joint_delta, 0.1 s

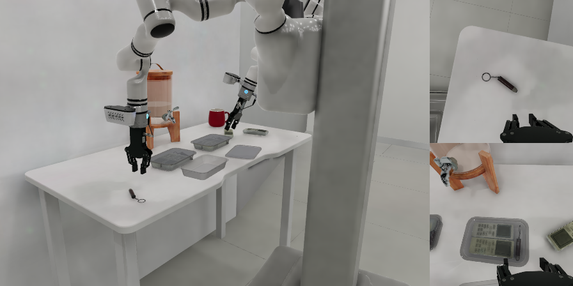R joints 35 71 -149 -107 41 48 69, 335 -203 81, 34 17 -92, 12 -98 -14, 62. L joints -42 -69 147 71 -83 -58 -123, 334 345 58, 4 0 -100, 99 9 4, 26. Camera -394 1014 425, 53 -80 -28, -83 -56 0

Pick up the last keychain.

R392412497478439412471500 L529502484439466494403499
